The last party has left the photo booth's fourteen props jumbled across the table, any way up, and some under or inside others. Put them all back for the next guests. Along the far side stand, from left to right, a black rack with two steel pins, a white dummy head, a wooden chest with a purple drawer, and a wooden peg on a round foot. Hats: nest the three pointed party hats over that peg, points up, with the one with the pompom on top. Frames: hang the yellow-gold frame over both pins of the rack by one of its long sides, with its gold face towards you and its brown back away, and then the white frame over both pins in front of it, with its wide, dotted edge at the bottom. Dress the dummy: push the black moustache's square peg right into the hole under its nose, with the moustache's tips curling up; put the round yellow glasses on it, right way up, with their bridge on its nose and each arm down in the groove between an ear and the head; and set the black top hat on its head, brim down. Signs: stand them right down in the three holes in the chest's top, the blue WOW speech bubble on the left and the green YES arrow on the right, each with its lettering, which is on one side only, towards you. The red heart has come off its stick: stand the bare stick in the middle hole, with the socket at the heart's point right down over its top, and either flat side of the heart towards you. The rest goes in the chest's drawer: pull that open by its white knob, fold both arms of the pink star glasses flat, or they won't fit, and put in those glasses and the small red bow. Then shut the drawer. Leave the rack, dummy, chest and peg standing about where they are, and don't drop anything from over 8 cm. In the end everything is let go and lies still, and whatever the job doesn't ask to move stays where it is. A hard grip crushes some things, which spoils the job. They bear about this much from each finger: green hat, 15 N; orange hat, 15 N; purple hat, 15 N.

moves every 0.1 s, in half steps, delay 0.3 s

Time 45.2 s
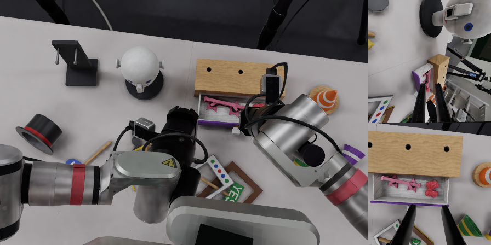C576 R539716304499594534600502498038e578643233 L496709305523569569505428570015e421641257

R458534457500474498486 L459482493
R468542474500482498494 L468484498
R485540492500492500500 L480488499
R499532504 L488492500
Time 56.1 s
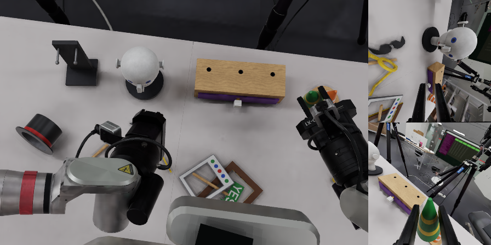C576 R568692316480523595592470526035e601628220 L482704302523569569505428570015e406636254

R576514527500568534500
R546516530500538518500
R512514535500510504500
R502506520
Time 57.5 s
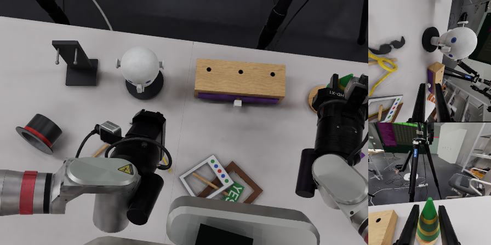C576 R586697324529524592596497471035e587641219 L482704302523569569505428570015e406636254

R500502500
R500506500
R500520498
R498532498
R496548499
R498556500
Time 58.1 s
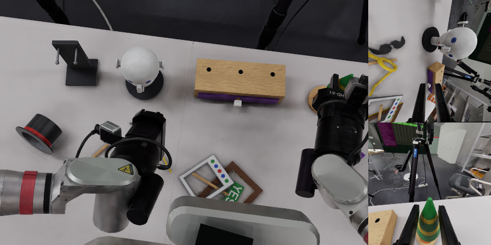C576 R586698324529524593595497470035e586642220 L482704302523569569505428570015e406636254

R498560498
R498558500
R498544500
R498530500
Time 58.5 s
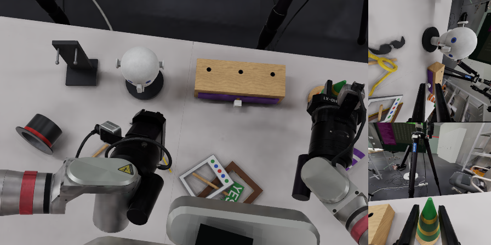C576 R586709324529524592595498470035e579645225 L482704302523569569505428570015e406636254

R498520500
R498512500
R500504500
hold
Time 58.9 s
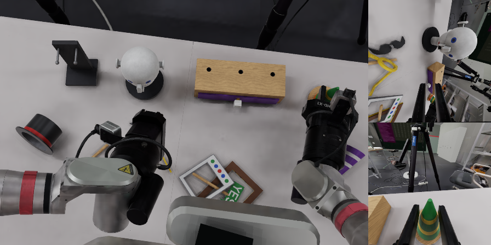C576 R586717324529524592596497470035e572647231 L482704302523569569505428570015e406636254

hold
hold
R498502498502498500520
R500502498502500500520
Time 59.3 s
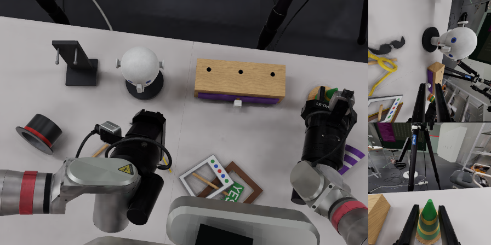C576 R586717324529524592596497470035e570647232 L482704302523569569505428570015e406636254

R500500500500500500512
hold
R504500498
R504502498
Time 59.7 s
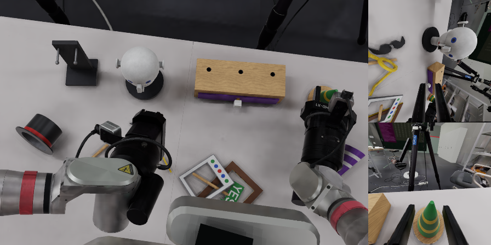C576 R585717324528524593596497471054e569647233 L482704302523569569505428570015e406636254

hold
R495498495
R490496487
R494494467
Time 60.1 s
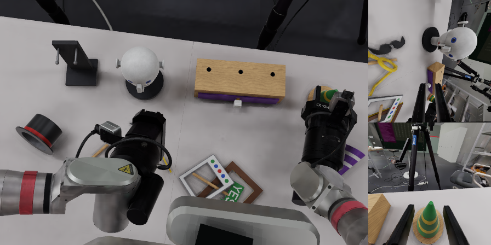C576 R586718323529524593596497471054e570647231 L482704302523569569505428570015e406636254

R492490453
R492492424497506504500
R496494404495510505500
R499506383493516507500
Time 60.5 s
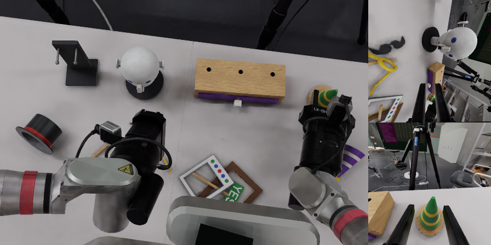C576 R583715316529524593596497471054e575647222 L482704302523569569505428570015e406636254

R502514373491522509500
R508524368487524510500
R510528370485524510500e484492407
R522532384485522508500e482492422
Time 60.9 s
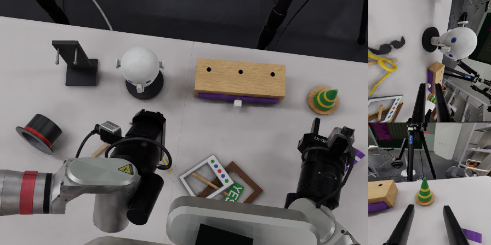C576 R582716295537529588592500461054e579646206 L482704302523569569505428570015e406636254

R529536398485522508500
R531528458491514505500
R524520511
R513508523
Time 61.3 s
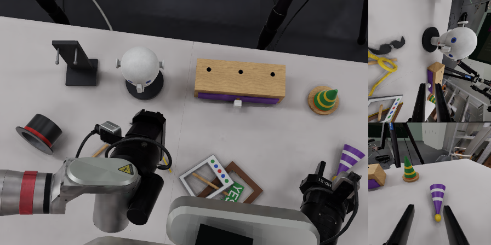C576 R588723270550542576584500445054e577645193 L482704302523569569505428570015e406636254

R503502508
hold
hold
hold
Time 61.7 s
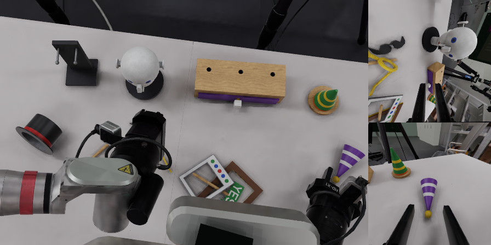C576 R590725272550543575583500444054e577646193 L482704302523569569505428570015e406636254

R505506509
R510510519
R520516534
R528524545500498500500
R525518539502498498495
R515510526502500498495
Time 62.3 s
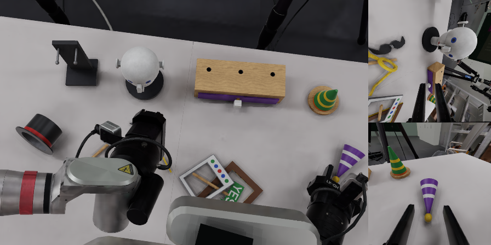C576 R592728276550543575583500444054e577647197 L482704302523569569505428570015e406636254

R506508513500500500495
R501504508500498500495
R500500504500498500495
R498500502500500500495
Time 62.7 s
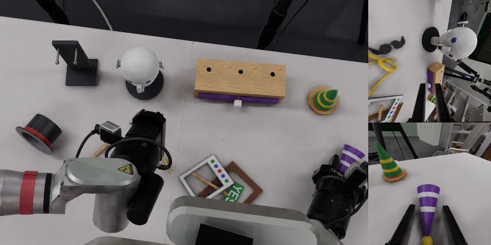C576 R596731281550542575583500444049e576648203 L482704302523569569505428570015e406636254

R500500500500500500495
R500500500500500500495
R500500500500500500495
R500500500500500500495
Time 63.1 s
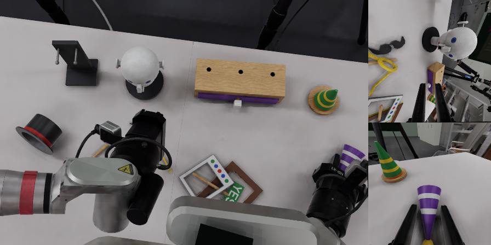C576 R596731282550542576583500445042e575648204 L482704302523569569505428570015e406636254

R500500500500500500495
R500500500500500500495
R500500500500500500495
R500500500500500500495
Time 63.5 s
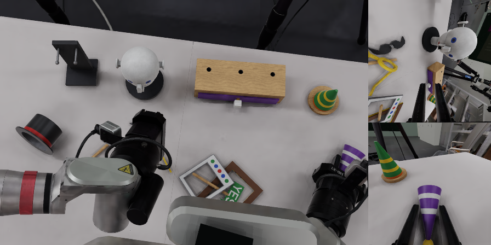C576 R596731282550542576583500445035e575648204 L482704302523569569505428570015e406636254

R500500500500500500495
R500500500500500500508
hold
hold
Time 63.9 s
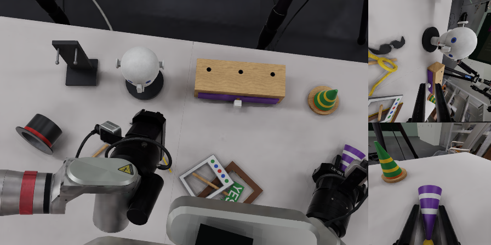C576 R596731282550542576583500445035e575648204 L482704302523569569505428570015e406636254

hold
R500490500
R500480500
R502460498500500502500
R504444498500502504500
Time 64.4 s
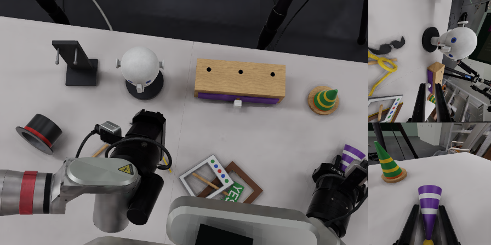C576 R596730282550542576584501445035e577648202 L482704302523569569505428570015e406636254

R500446502510508533500
R495452507518514562500
R495462511519518572500
R494472513518520576500
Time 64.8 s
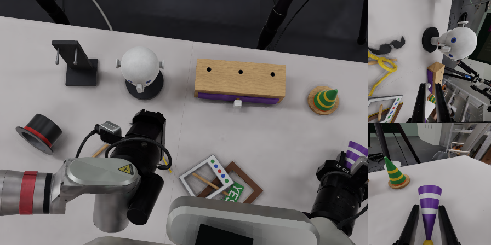C576 R595720283546546576581512443035e583643196 L482704302523569569505428570015e406636254

R490468517514522577500e523472475
R489460524511522575500e526472483
R487452528507524574500
R487448528501526570500
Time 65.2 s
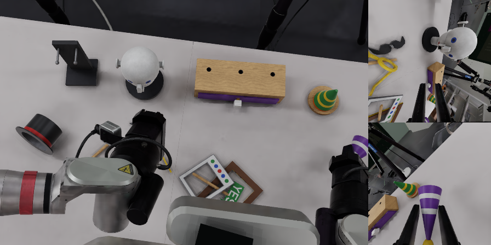C576 R593714286528558577551559437035e591636191 L482704302523569569505428570015e406636254

R483446538499530571500
R483448544499532569500
R488456550496538565500
R491464554492542564500
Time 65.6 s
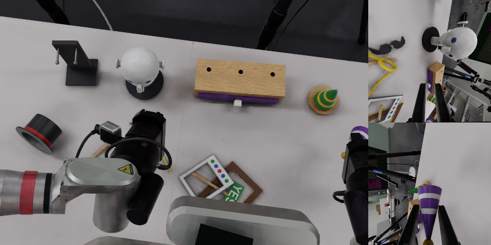C576 R589704291509567574497574433035e600628194 L482704302523569569505428570015e406636254

R491468558490546562500
R495476557485550558500
R496480561483552559500
R498482565483554557500
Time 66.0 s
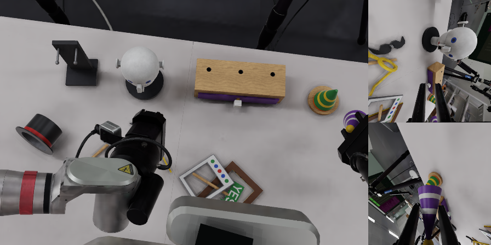C576 R587697302497572569443555440035e606623204 L482704302523569569505428570015e406636254

R499488569483552555500e479524561
R497494571484548552500
R499504559492528529500
R501514542499508508500
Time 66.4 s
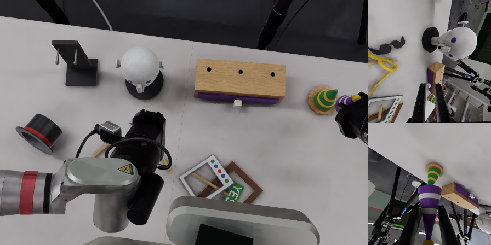C576 R586694314490579560407515465035e605624216 L482704302523569569505428570015e406636254

R498512518
R499504504
hold
hold
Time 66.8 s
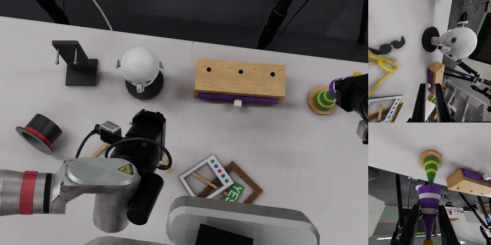C576 R586696323487580559403501477035e601628224 L482704302523569569505428570015e406636254

R498504498
R496506499
R498518496
R498530496
R500546496
R500556498
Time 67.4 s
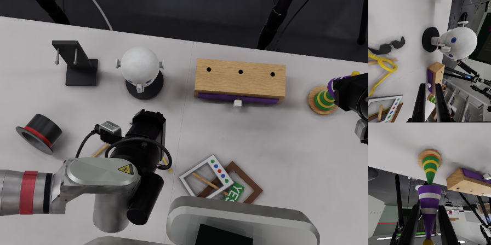C576 R585697323487579559403501477035e600629225 L482704302523569569505428570015e406636254

R498560498
R498560500
R498546500
R498532500
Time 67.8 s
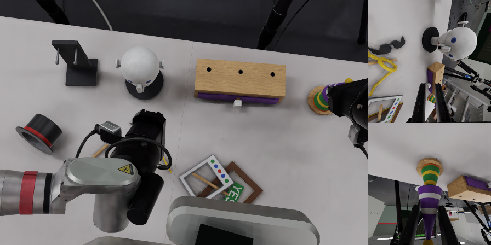C576 R585708323487580559403501477035e596632226 L482704302523569569505428570015e406636254

R498518502
R500512500
R500506500
hold
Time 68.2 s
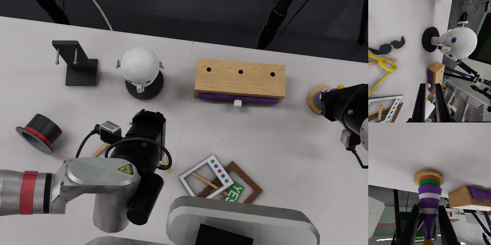C576 R585716323487580559403501477035e593635229 L482704302523569569505428570015e406636254

hold
hold
R498500500500500500520
R498500500500500500520
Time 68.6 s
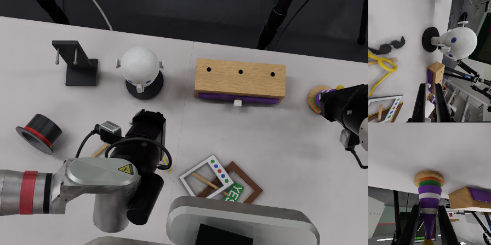C576 R585716323487580559403501477035e592635229 L482704302523569569505428570015e406636254

R500500500500500500511
hold
hold
hold
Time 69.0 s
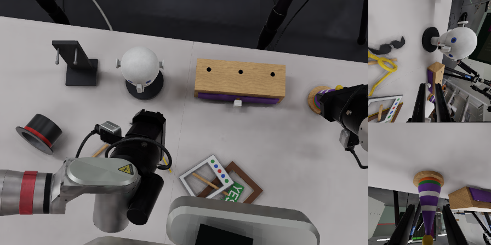C576 R585716323487580559403501477053e592635229 L482704302523569569505428570015e406636254

hold
R500498498 L485502494504510503500
L472504489509520509500
R503498496 L445510477518540516514
R505496495 L427510467525558521514
R503490494 L408518457528560527517
R503488494 L410516457528560529511e433444464
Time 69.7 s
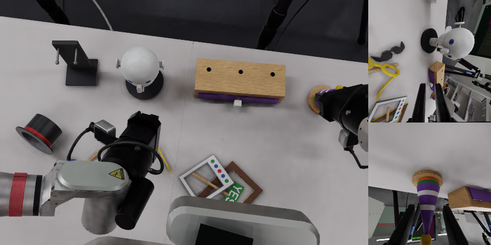C576 R585716322487580559403501477053e592635229 L477704300532564570520423561022e399632253

R505488491 L409516453528558533515
R505486489 L408510455530556532510
R504484487 L407512449533556536515
R504482487 L404514446535554540511
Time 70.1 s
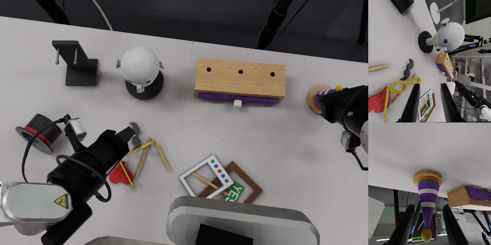C576 R585714321486580559403500477053e594634227 L459706291550557564557422525043e386620248

R505484489 L408520445538554544516
R505484489 L408526445540554545511
R505486489 L413536446542550547517
R505488491 L417544448546548549512
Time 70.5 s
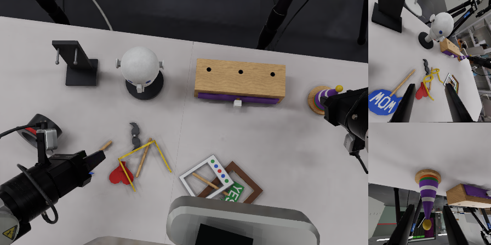C576 R586711319487580559403501477053e596633224 L441709280560557557578442476062e380613244

R503490494 L434550458544544545515e507534463
R503492496 L443556467539538541510e513542462
R503494496 L479544495523520523505
R502496498 L512536515507506507500
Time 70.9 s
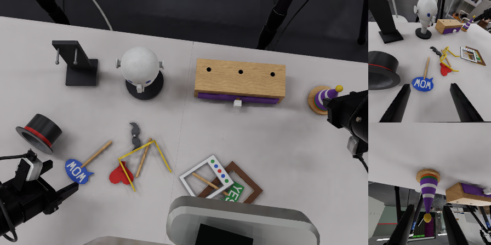C576 R586709317486580559403500477053e598632221 L424718269560559554574485434082e380615240

L516516518
L503504508
hold
hold
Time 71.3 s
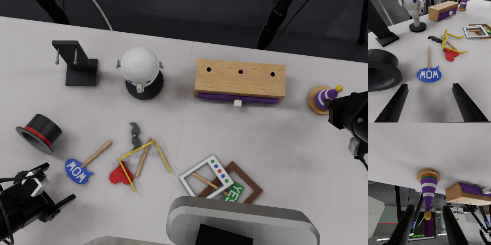C576 R586708317487580559403501477053e598632221 L423725270558559555569500427087e383621237

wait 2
L507506507
L512512513
L523524523
L528534533
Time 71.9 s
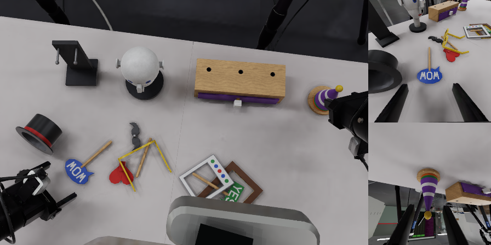C576 R586708317487579559403501477053e598632221 L423725270558560555568500427087e384623237

L528526529
L521520520
L512512513
L507506507
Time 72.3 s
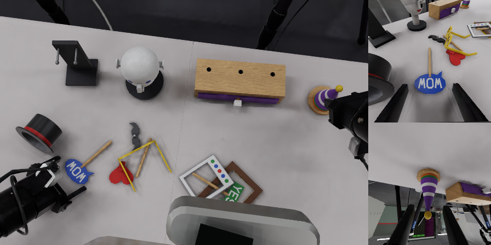C576 R586708317487579559403501477053e598632220 L428731275558560555568500427087e388627239

L502504502
L502502500
L500502500498502500460
L500502500498502500460
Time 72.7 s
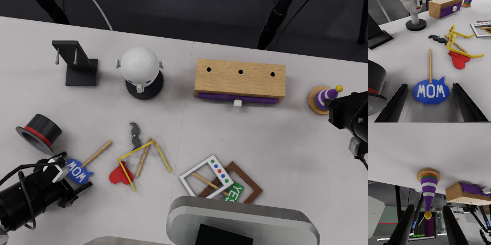C576 R586708317487579559403501477053e598632220 L430732277558559555569500427087e390630240

L500502498500500500460
L500502498500500500460
L500500498500500500460
L500500498498500500460
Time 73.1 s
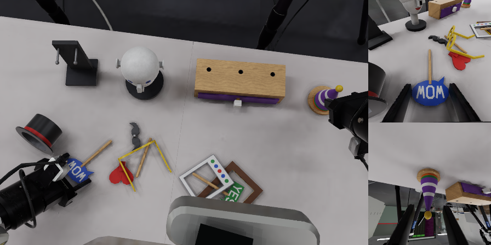C576 R586708317487579559403501477053e598632220 L430732278559559555568500427073e390630240

hold
hold
hold
hold
